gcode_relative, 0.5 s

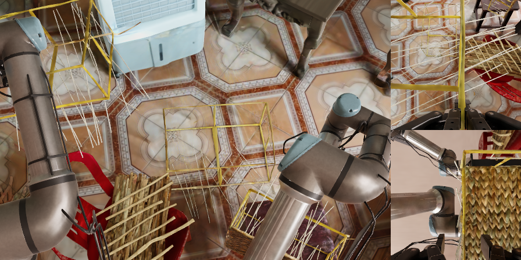R 407 -350 540, -85 53 2, -2 1 -100, 55. L 657 434 853, 0 -25 -97, -100 -1 0, 7. Camera -104 19 1936, 47 -3 -88, -7 -100 0

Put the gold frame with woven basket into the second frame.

T1 G91 G1 X-48.0 Y26.5 Z1.2 A-0.3 B0.1 C-0.4 S54.8
T2 G91 G1 X0.0 Y0.0 Z0.0 A0.0 B0.0 C0.0 S0.0
